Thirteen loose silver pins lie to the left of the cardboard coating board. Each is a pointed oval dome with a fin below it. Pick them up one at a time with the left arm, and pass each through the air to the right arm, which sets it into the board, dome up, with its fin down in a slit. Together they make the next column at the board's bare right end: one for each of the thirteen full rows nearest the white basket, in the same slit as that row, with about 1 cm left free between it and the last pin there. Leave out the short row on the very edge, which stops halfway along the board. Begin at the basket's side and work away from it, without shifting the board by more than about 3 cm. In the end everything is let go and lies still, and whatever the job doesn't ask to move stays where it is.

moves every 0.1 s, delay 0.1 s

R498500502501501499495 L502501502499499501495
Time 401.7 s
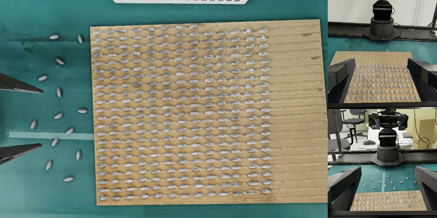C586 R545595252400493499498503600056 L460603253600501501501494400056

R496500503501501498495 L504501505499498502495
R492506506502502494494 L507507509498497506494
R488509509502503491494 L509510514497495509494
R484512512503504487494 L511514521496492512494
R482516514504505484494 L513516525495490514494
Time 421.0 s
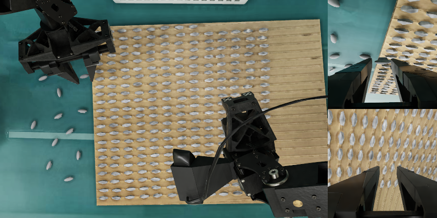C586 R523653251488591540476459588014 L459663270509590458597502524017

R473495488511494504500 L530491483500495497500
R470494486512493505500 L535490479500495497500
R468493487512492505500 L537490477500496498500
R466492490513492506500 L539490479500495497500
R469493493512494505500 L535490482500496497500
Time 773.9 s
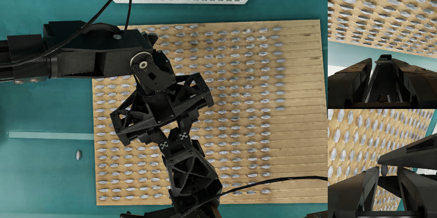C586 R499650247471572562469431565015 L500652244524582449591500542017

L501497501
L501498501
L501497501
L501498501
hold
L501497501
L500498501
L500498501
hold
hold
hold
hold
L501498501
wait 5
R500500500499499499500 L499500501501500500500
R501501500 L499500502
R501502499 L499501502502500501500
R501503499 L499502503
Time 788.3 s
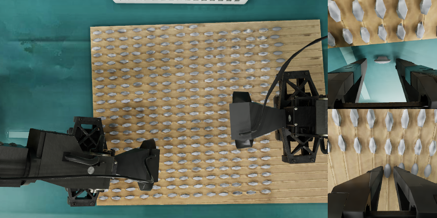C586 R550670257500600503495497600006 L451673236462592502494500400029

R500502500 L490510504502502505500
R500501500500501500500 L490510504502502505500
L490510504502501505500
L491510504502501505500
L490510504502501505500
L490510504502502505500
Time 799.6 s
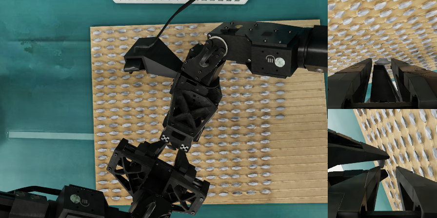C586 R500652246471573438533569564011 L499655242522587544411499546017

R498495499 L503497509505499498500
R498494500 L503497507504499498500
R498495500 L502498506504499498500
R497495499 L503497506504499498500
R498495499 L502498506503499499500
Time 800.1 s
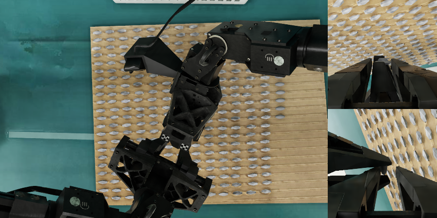C586 R500653246471572437533569564012 L500653244524585547411500545017

R498495498 L502499506503500499500
R498495498 L502499505
R498495499 L502499506
R498496499 L502499506
R497495498 L501500506
R498496499 L501500506
R498496499 L502499506
R498496498 L501499506
R498496499 L501500505
R497495498 L501499506
R498496498 L501499506
R498495498 L501500505
R497494497499499502500 L500500506502498499500
R497493496499499503500 L501500506502498499500
R496492496499500503500 L501499507503498499500
R497494497 L501499508503499499500
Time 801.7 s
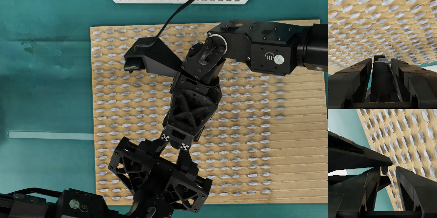C586 R500652245470571436533570563012 L500653244525584549410501544017

R497494498 L501500505
R499495497 L500501504
R499495497 L500501503
R498495497 L500501503
R498494497 L500502503
R499494497 L499502504
R499495497 L500501503
R498495497 L500501503
R499495497 L500501504
R498495497 L499502502
R498495498 L500501503
R499495497 L500501503
R498495497 L500501502
R499495497 L500502503
R499495497 L499502503
R499494497 L500501503
R499495496 L500501503
R498495498 L499502503
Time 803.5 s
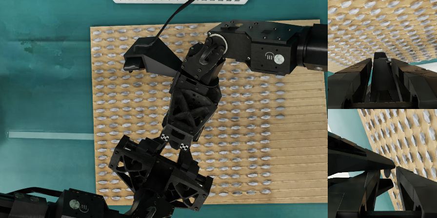C586 R500652245470571436533571563012 L501652245525583550410501544017

R499495497 L500501503
R499495497 L500501503
R499495497 L499501503
R498495497 L499501503
R498495497 L500501504
R499494497 L500501503
R498495497 L499501503
R499494496 L500501503
R498495497 L500501502500500501500
R499494497500499502500 L498503501
R499493496500498503500 L498503501
R499494497500498502500 L498503500499500501500
R500496497500499501495 L499503500
R499495497500499501495 L498503501
R499495498500499502495 L498502502
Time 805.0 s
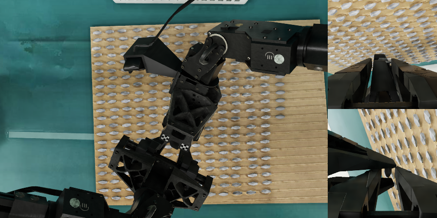C586 R500652245470571436532571563007 L500653245525584549410501543017

R499495497499499501495 L498502501
R499495497500499501495 L498503501
R498495497500500501495 L498502501
R498495497500499502507 L498502501
R499495498 L498502502
R498495497 L499502501
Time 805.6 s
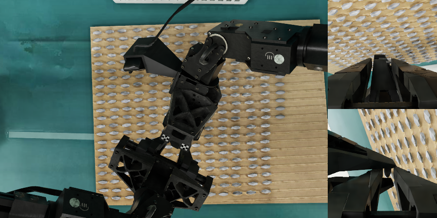C586 R500652245470571436532571563006 L501653245525584549410501543017

R498495497 L498503502
R499495497 L498502502
R498495497 L498502502
R498495498 L498502502
R498495497 L498502502
R499495498 L498502502
R498495497 L498502501
R498495497 L498502502
R499495497 L498502502
R499495497 L498501502
R499495497 L499502501
R498495497 L498502501
R498495497 L498502501
R498495498 L498502501
R498495497 L498502502
R498495497 L498502502
R499495497 L498502501
R499495498 L498502502
R499495498 L498502501501500501514
R499495498 L499502501501499501512
R499495497 L498502501501499501506
R499496498 L499502500
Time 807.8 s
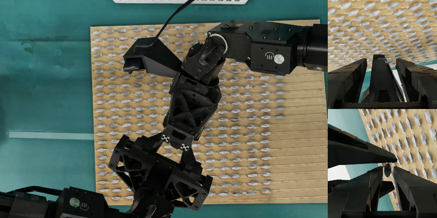C586 R500652245470570436531571563006 L500653245524584549410501543029

R499496499
R499496499
R500492504 L501497497500501499500
R500489508500501502500 L502493494
R507487514502500501500 L496490494
R514484520503499500500 L489488494500501500500
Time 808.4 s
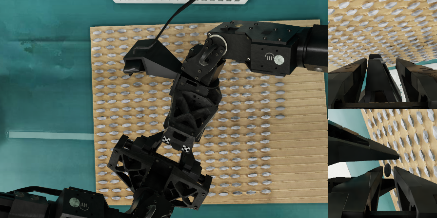C586 R500650245470570435530572563006 L500652245524584549410501543029

R524489524506497498500 L479487495
R534499528510495496500 L468490497
R544511528513492493500 L457494498500500504500
R547517520514490492500 L455494501500500504500
R533509514512493496500 L466494504
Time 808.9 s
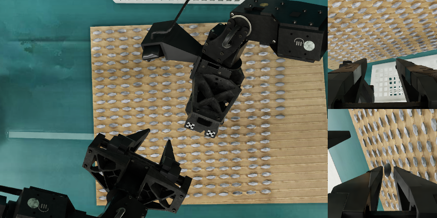C586 R511650253478578441528563573006 L491646246525584549410501544029

R533509511512493497500 L466493506
R535510510513492497500 L463492506
R531510508512492497500 L467494505
R531511505513492497500 L466494505
R534513503514491497500 L463494506501501503500
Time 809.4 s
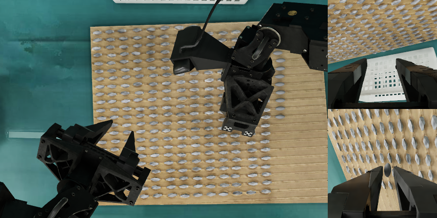C586 R525654257489588454521547586006 L477640249524584549410501543029

R528511501512493498500 L468496505501501503500
R530512500514492498500 L471497504
R534515497516490498500 L471498505502501503500
R537517493518489498500 L476499503502501503500
R534516491517490499500 L483502502501501503500
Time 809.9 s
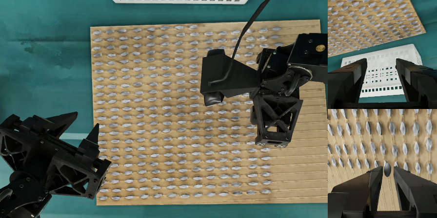C586 R539659256497596473509527596006 L464636252524584549410501543029

R523512495512492499500 L489505501501501503500
R518511496510494500500 L494506500501501503500
R518512497509496499500 L496507498501501503500
R514511497508496500500 L497507498501501503500
R511511498506497499500 L498506499502501503500
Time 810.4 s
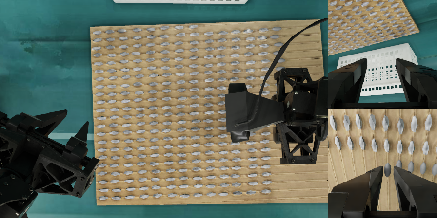C586 R548664253499599489498511599006 L461635253524584548410501543029

R509511499504498499500 L498506499
R508511500503499499500 L499505499
R507510500503500498500 L500505499501501502500
R505509500 L500506499
R504509501 L500505499
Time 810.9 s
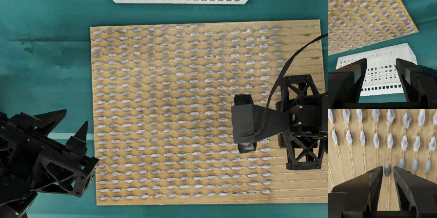C586 R550667252499600494495506600006 L461635253524584549410501543029

R505509502 L500505499
R505508501 L500505499
R502504502500501499500 L499506499
R500501503501501500500 L499506499
R500501503 L500505498
R500501503 L500505499
R500501502 L500505499
R500501502 L500505499
R499500503 L500505499
R500501502 L500505499
R500501502 L500505499
R500501502 L500506499
R500501502 L500505499
R500501502 L500504499
R500501502 L500504499
R499500503 L500504499
R500501502 L499504499
R500501502 L500504499
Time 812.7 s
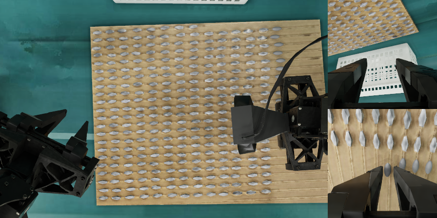C586 R550667252499600495495505600006 L461635253523584549410500543029

R499501502 L500503499
R500501502 L500503499
R499501503 L500503499
R500501502 L499503499
R500501502 L500502499
R499501503 L500502499
R500501502 L499503499
R500501502 L500502499
R499500503 L500502499
R499501502 L499503499
R499501502 L500503499
R500501502 L500502499
R500503502 L499503499
R501505502501501499500 L500502499
R501507502 L499503499
R502509502501501497500 L499503499
R503511501501501497500 L500503499
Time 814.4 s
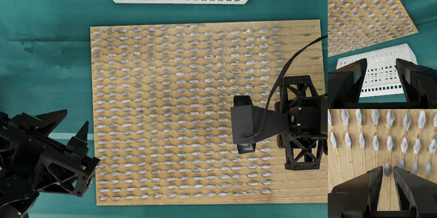C586 R550668252499600495495505600006 L461636253523584549410500543029

R503511502501501497500 L500502499
R501509502 L500502498
R502509501 L499503499
R502507501 L500503499
R502506501 L499502499
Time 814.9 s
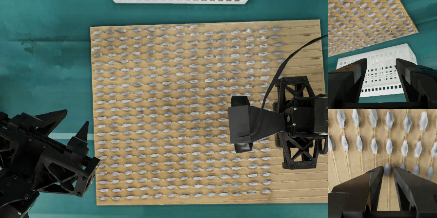C586 R550670252500600495495505600006 L461636253523584549410500543029

R502504501 L500502499
R502503501 L499503499
R503503501 L499503499
R501503501 L500502499
R501502501 L500502499
R501503501 L500502499
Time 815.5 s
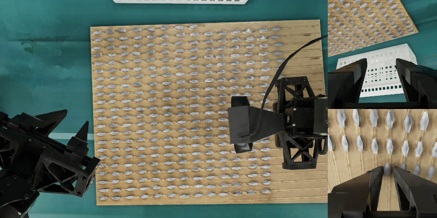C586 R550670252501600495495505600006 L461636253523584549410500543029

R501503501 L500503499
R501503501 L500502499
R501503502 L500502499
R501503502 L500503499
R501503502 L499502499
R500502501 L500503499
L499502499
L499502499
L500502499
L500502499
L500503498
L500502499
L500502499
L499502499
L499503499
L500502498
L500502499
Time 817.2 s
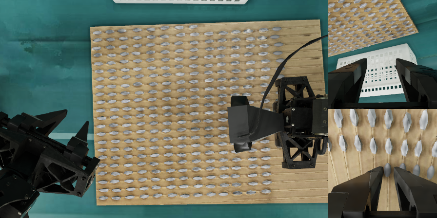C586 R550671253502600496496504600006 L461636253523584549410500543029

L500502499
L500502499
L500503499
L499503499
R500500499500500500514 L499502499
L499502499
R501501500500500500496 L500502499
R500500500500500500494 L499502499
L500503499
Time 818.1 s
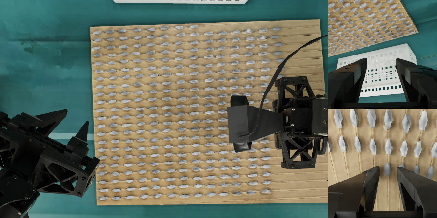C586 R550671253501600496496504600011 L461636253523584549410500543029

L500502499
L500502499
L499503499
L500502499
L500502499
L500502499
R500496500 L500503499
R499492501 L500502498
R499485505501500502500 L499502499
R497478510501500504500 L499502499
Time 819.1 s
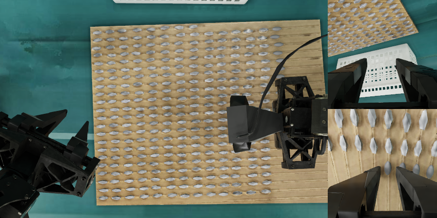C586 R550669253502600496496504600012 L461636253523584549410500543029

R499482520500501505500 L499502499
R501488529500501506500 L500502499
R501494538501502508500 L500503499
R501499542501502509500 L499503500
R503501534500501507500 L499503499
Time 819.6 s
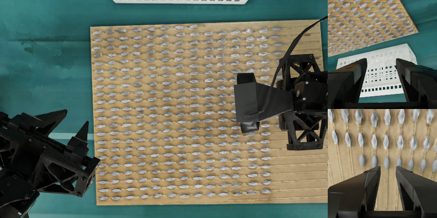C586 R549664263494600497495503600012 L461636253523584549410500543029

R504503535500501507500 L499503499
R504504537500502508500 L500502499
R503503535500502507500 L499503499
R502502536500503507500 L499502499
R500502536500502508500 L499502499
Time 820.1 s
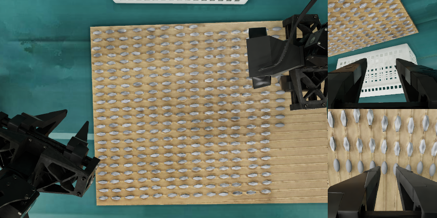C586 R548665279481598497494502600012 L461636253523584549410500543029

R499501535500502508500 L500503499
R498501532500503507500 L500502499
R498501527501502506500 L500502499
R498502523501502505500 L499503499
R499501516500502504500 L500502499
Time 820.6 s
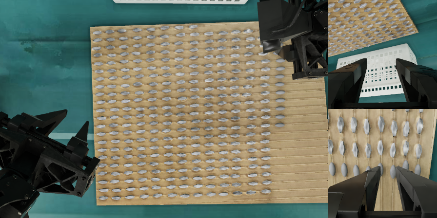C586 R548666291472596498494501600012 L461636253523584549410500543029

R500504513500502503500 L500502499
R501505510 L499502499
R500505510 L499502499
R502505507 L499503499
R503506503 L499502499
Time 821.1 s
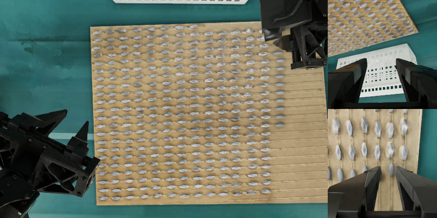C586 R547668295469595498495501600012 L461636253523584549410500543029

R504505502 L499502499
R506504500 L500502499
R507504499 L500502499
R505502500 L500503499
R503500501 L500502499
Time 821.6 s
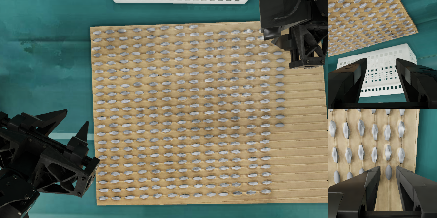C586 R547668295468595499495500600012 L461636253523584549410500543029

R503500501 L499502499
R502500501 L500503499
R502500502 L499503499
R502499503 L500502499
R501500502 L499502499
R502500501 L499503499
R501499502 L499503499
R501500502 L500502499
R501500502 L499503499
R501500502 L500502499
R502500502 L500502499
R501499503 L500502499
R502500501
L500502499
L500502499
R501499502 L499502499
L500502499
L500502499
L500502499
L500502499
L499502499
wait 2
L499502499
hold
R500501500
R501503500
R501505500500499499500
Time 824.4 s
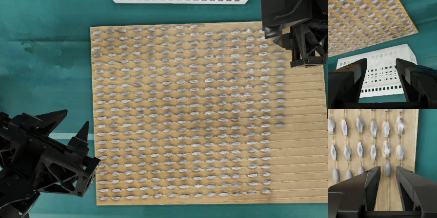C586 R547668296469595498496500600012 L461636253523584549410499543029

R502506500
R502507499
R502507499
R502506498
R502505498
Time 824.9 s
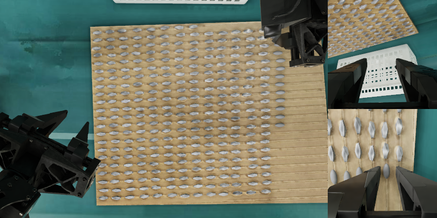C586 R547669296469595499496500600012 L461636253523584549410499543029

R502504498
R502503498
R501503498
R501503498
R501503498
R502503499
R502503498
R501503498
R501503498
R501503499
R501503499
R501503498
R501503499
R501503499
R500502499
R501503499
R501502499
R501502499
R501503498
R501503498
R501503498
R501503498
R501502498
R501502499
R501503499
R501503499
R501503499
R501503499
R502503499
R501504499
R501504499
R501504500
R501505500
R501505499
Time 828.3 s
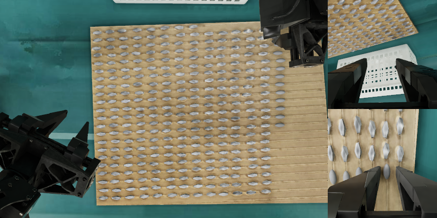C586 R547670296469595498495500600012 L461636253523584549410499544029

R502504499
R502503499
R502504499
R502502499
R502501499
R502501499
hold
R502501499
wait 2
R501500498
R501500498
R500500499
R500500499499500500495
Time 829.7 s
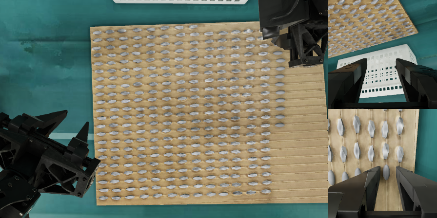C586 R547670296469595498495500600012 L461636253523584549410499544029

R500500498499500500495
R500500499500500500495
R500500500500500500495
R500500500500500500495
R500500500500500500495
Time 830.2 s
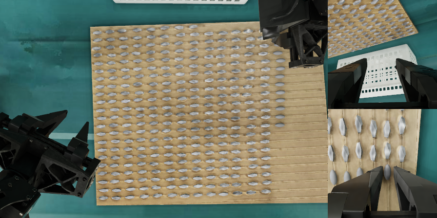C586 R548670296470595497495501600006 L461636253523584549410499544029

R500500500500500500507
hold
R500500500
R501498501
R501498501501500499500
R502498501
R502499500
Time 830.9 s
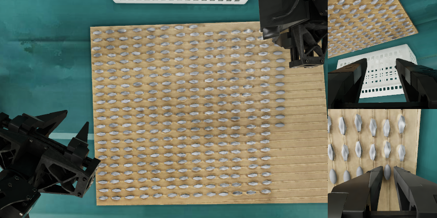C586 R548670296470595498496501600006 L461636253523584549410499544029

R501498501
hold
R500498500
R500499500
R500500500500500499500
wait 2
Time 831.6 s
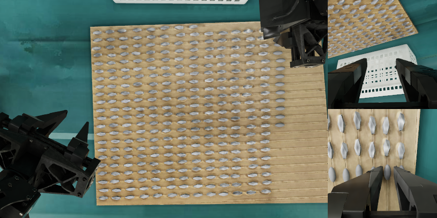C586 R549670296471596498496501600006 L461636253523584549410499544029

hold
hold
hold
R499500500500500500514
R498499500
R499499501500500501496
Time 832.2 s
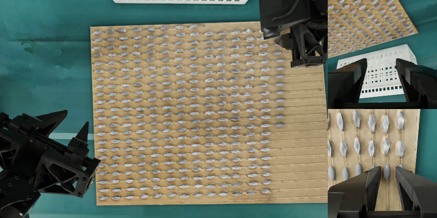C586 R549671296472596498495501600014 L461636253523584549410499544029

R498499500501500501494
hold
hold
hold
hold
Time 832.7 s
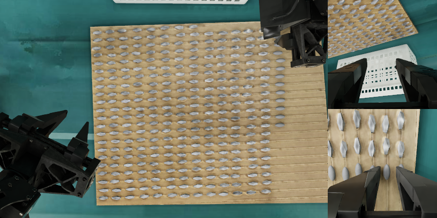C586 R549670296472596498496501600012 L461636253523584549410499544029

hold
hold
hold
R499494501
R499488502500501501500
R504477503
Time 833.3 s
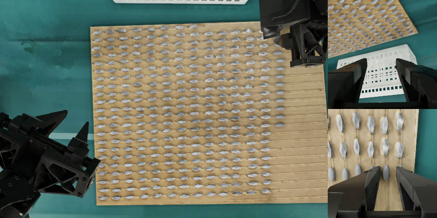C586 R549669296471596498496501600012 L461636253523584549410499544029

R508468503
R520466500
R531468498500500500500
R543470496
R549471494
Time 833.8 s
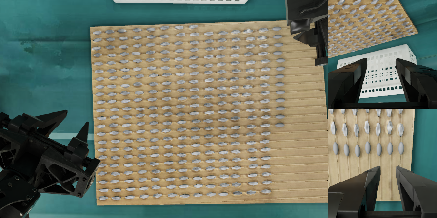C586 R556657294470595498496500600012 L461636253523584549410499544029

R545475495499500498516
R540479495499500498516
R528486496499500498509
R520492497
R510498499
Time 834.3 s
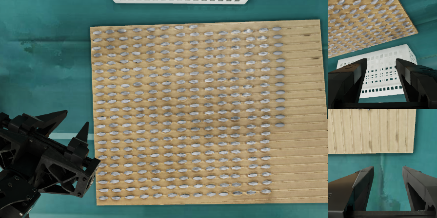C586 R572646292471596498496501600027 L461636253523584549410499544029

R506501501
R503502501
R502502501
R502502501
R501502502
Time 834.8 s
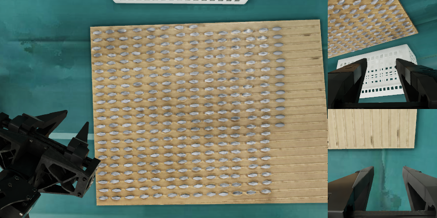C586 R573645292471596498496501600027 L461636253523584549410499544029

R501502502
R502502502
R502502502
R502502502
R501502502
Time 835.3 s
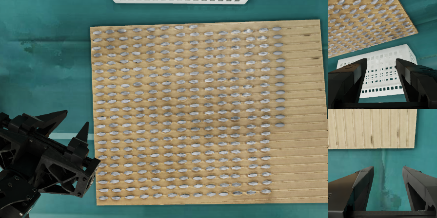C586 R573645292471596498496501600027 L461636253523584549410499544029

R501502502
R502502502
R502502502
R502502502
R501502502
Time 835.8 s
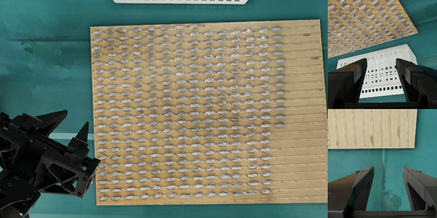C586 R573645292471596498496501600027 L461636253523584549410499544029

R501502502
R502502502
R502502502
R502502502
R501502502
R501502502
R501502502
R502502502
R502502502
R501501502
R502502502
R501502502
R502502502
R502502501
R501502502
R501502502
R502502502
R501502502
R502502502
R502502502
R501502502
R501502502
R502502502
done
